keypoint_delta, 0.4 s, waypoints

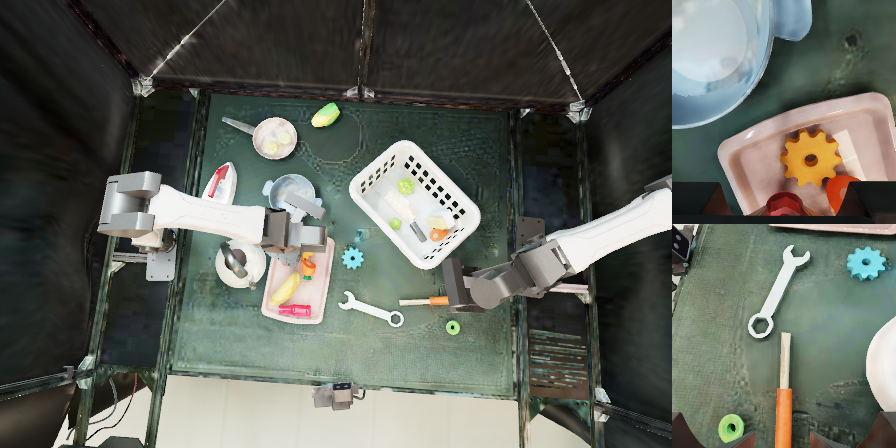R 270 949 35, -56 81 -16, -8 14 99, 48. L -126 995 124, 6 100 8, 88 -1 -47, 26. Camera 1030, 0 98 21, 100 0 0

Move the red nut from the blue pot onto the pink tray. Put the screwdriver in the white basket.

R500500500500502505500500496 L497505497476501509517500488
